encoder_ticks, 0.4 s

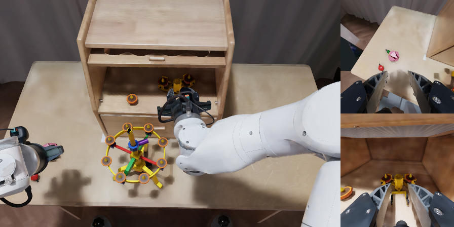R joints 21 -68 -56 -109 122 -38 -48, 573 -78 213, 93 13 -35, 14 -99 0, 38. L joints -6 -7 23 -130 -136 12 67, 376 307 167, 44 16 -88, 35 -94 0, 50. Camera 94 -45 861, 52 -1 -85, -1 -100 0
2285,1270,1415,813,3433,1610,1499,38,1977,1967,2315,568,503,2182,2810,50

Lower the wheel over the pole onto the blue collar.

2259,1259,1427,866,3445,1627,1524,37,1977,1967,2315,568,503,2182,2810,50
